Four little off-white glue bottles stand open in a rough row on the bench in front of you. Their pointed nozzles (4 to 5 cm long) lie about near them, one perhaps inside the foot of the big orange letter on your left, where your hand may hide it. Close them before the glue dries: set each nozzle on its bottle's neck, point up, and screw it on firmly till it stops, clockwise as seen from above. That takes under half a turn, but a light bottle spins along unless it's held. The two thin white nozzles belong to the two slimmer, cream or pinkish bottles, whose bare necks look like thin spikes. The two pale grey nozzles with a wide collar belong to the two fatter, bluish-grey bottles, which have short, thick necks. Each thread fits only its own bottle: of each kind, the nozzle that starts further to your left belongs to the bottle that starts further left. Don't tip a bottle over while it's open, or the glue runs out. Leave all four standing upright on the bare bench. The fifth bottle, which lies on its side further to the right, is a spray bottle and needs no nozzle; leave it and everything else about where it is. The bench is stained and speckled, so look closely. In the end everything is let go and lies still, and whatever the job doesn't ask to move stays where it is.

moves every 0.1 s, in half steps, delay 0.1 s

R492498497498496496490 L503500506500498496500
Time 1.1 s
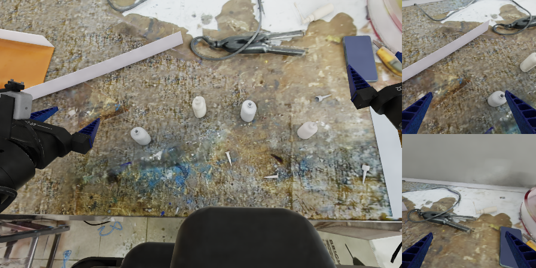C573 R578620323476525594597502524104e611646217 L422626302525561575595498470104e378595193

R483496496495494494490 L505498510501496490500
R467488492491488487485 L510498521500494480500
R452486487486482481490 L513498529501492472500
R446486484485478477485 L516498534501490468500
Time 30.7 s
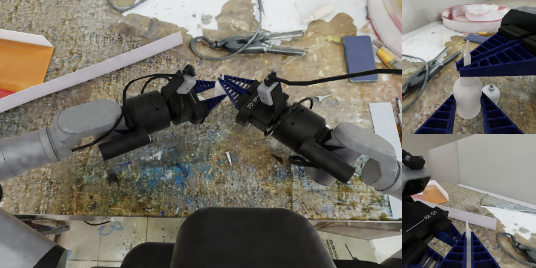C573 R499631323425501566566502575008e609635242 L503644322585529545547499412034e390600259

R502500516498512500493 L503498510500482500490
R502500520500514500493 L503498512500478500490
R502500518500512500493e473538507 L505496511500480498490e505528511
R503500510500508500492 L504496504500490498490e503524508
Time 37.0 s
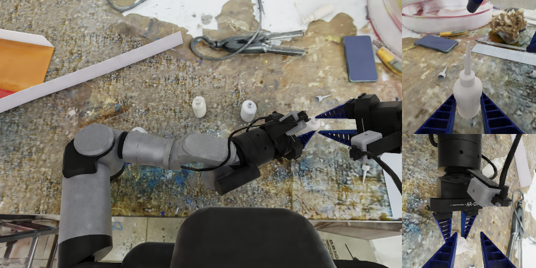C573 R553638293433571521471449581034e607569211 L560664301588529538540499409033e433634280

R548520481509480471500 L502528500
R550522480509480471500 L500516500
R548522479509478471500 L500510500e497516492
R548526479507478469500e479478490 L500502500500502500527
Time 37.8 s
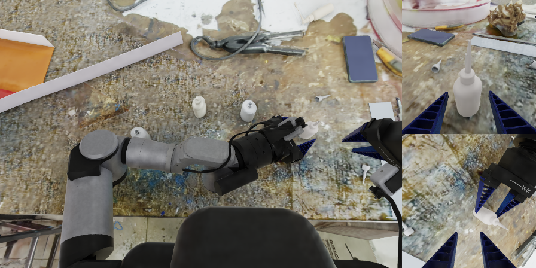C573 R573649282463592513429462559034e601562207 L559669299588530537539499408059e432639278

R544528479507480473500 L439486478500498500500
R529518487506486481500 L456488485
R525518489504488483500 L456492485500494498505e460516480
R531522489506486481500 L438494487500490500505e447522472
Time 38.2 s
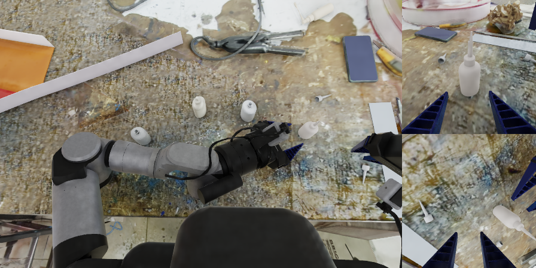C573 R580655278476596513417473548034e598560204 L550667296587530539541499409060e423638276

R531524487506486481500 L434496485498492500500
R531526485506486481500 L435494493500490500505
R533528484506484479500 L430498500500488500500
R531528485506486479500 L432500499500488500500
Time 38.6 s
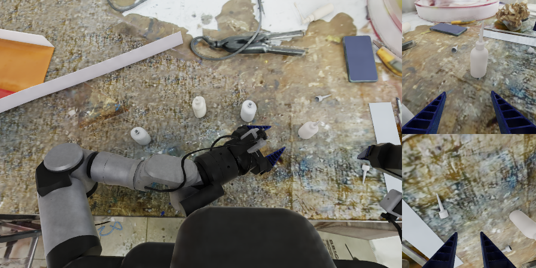C573 R586660275488598515409483538034e596558203 L536667295584530545547499412066e412641270

R529528485504486481500 L431500510500484500500e449514457
R529528485504486483500 L431500516500482500500e451514455
R527526487504488483500 L436500519500484500500
R515514492501494490500e481484512 L463500510500492500500
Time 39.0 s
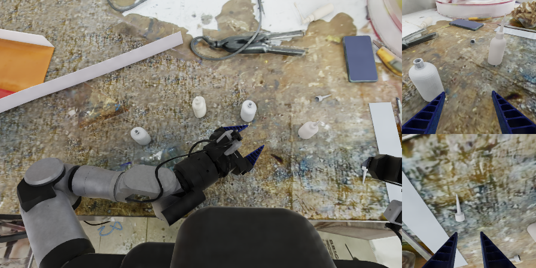C573 R592666272499598518404494529034e593556203 L522667297578530554557500418067e402643263

R508508495499496494500e485488512 L474500517500492500500
R508504501502496496500 L472498523500490500500
R508504499504496496500 L473498525500490502500
R508504501504496496500 L478498520500492500500
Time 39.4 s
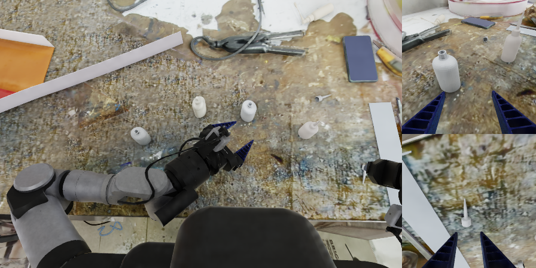C573 R594668271503598518403498526034e591554205 L516667300575530559562500422067e398642260

R508504499 L482500518500492500500e493508487
R506502501500498496500 L485500512e495508489
R504500502 L491500511
R502498504 L493500511500498500500
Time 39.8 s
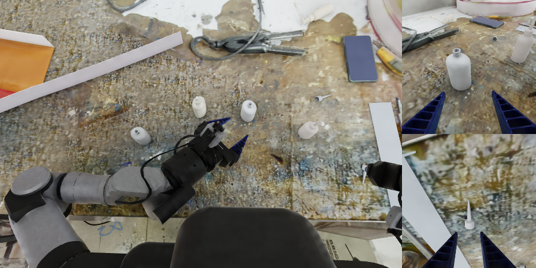C573 R595669270504598518403500525034e590553206 L513667303572531562566500425067e397642258

R502496504 L493500513500496500500
R502496504 L493500511
R502498504 L493500511500496500500
R500498504 L493500511
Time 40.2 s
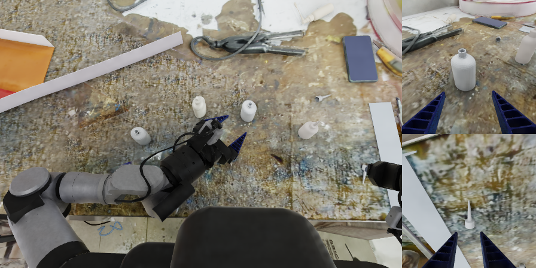C573 R595669270505598518403500525034e590553206 L512667305571531564567499426067e396642258

L495498509
L498498504
hold
hold
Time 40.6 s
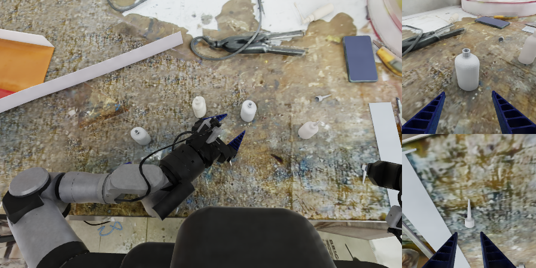C573 R595669271505598519403500524034e590553206 L511667306570531564568499427067e396640259

hold
Le502476518
Le503450532
Le506440540
Le512436539
L496500502e516428540
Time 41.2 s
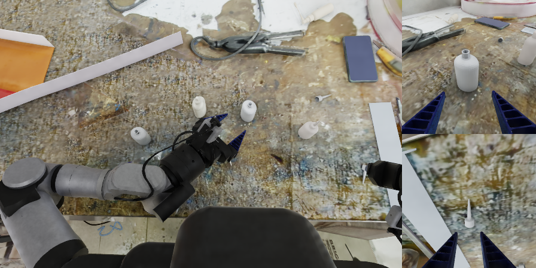C573 R595669271505598519403500524034e590553206 L511667306570531564568499426067e397634263

L494500505e521420542
L494500505e527416541
L494498505e532416539
L492498505e536414536
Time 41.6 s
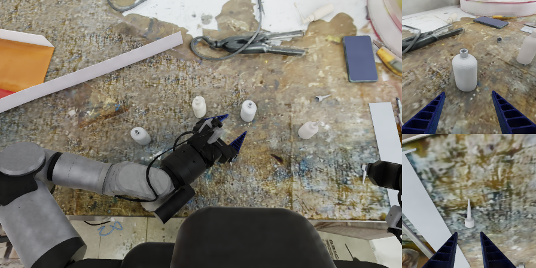C573 R595669271505598518403500524034e590553206 L512667306570531564567499426067e400623269

L492498505e535424530
L494498505
L494496505
L494498505
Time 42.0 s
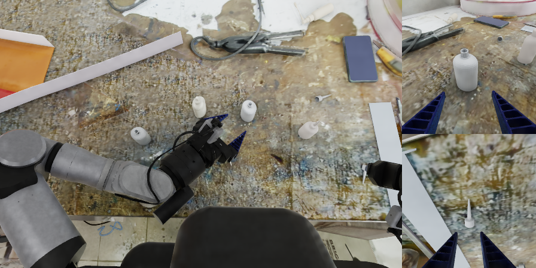C573 R595669271505598518403500524034e590553206 L511667306570531564567500426067e404615273

L496498504
L496500502
hold
hold
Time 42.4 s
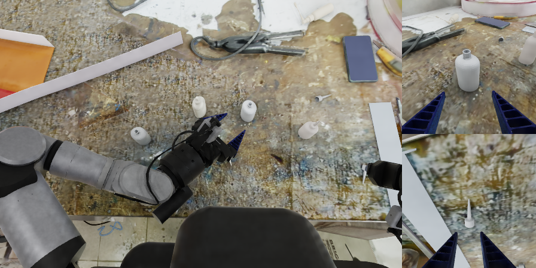C573 R595669271505598518403500524034e590553206 L511667307570531564568500426067e405612274

hold
hold
hold
hold
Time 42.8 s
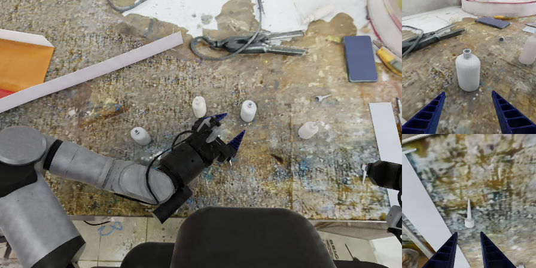C573 R595669271505598518403500524034e590553206 L511667307570531564568500426067e406612274

R500510504 L511504509
R503520508 L520510520500498500500
R501534512 L530514533
R502542514 L537516540
R499538508 L536514538e528528513
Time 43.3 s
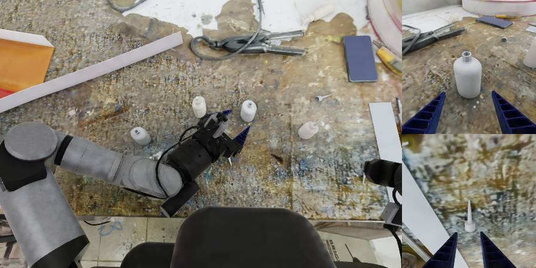C573 R595674273505598519403501525034e590553212 L515670311570531565568499427067e410614276

R500528504 L534512535e523528510
R500518502 L523512524
R500512502 L514508517
R500504502502498500466 L505504508500500500460
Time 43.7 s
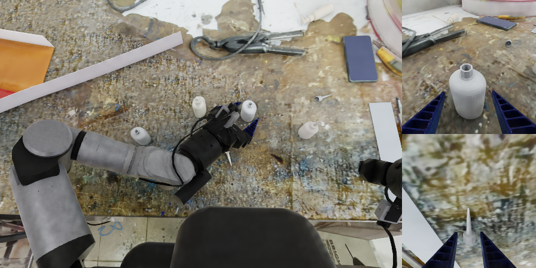C573 R595679274505598518403500525034e590554219 L521672317570531565568500427067e415617278

R500500502502498500466 L502500502500500500460
R500500498500500500479 L500500500500500500460
R498500498500500500484 L500500500500500500460
R498500498500500502484 L500500500500500500460
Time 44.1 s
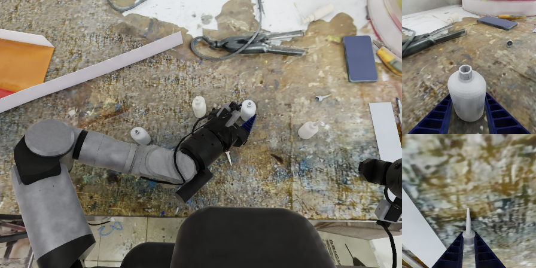C573 R596679274505598519403500524016e590554220 L522672317570531565568500427043e415618279

R500502500500500502484 L500500500500500500460
R500488502e502500486 L500490500
R500474500 L500482500
R496454504500502502490 L491456507500494500490
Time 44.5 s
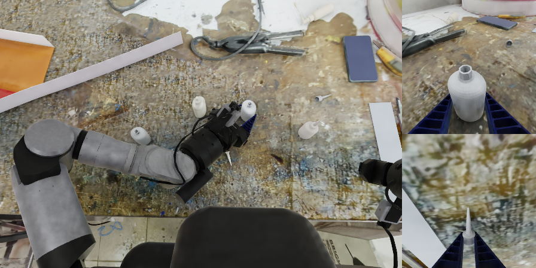C573 R595678273504598519403500524016e591554217 L522671317570531565568500427043e415616279

R489440507499504506490 L481438514500488500490
R477448513499508512490 L476428517502488500490
R469462513500512516490 L470432519502490500490
R467472512498510516490 L470438519502490500490
